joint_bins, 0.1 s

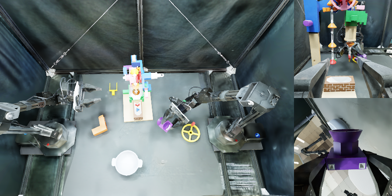R joints -40 2 55 90 61 -19, 30 -125 110, -51 75 -41, -27 -60 -76, 56. L joints 71 -15 70 67 -87 -35, 148 205 243, 3 -98 19, -100 -2 5, 48. Camera -251 -6 1043, 43 -2 -90, -2 -100 2

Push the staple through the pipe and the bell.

128 128 128 128 128 128 185 128 128 128 128 128 128 203
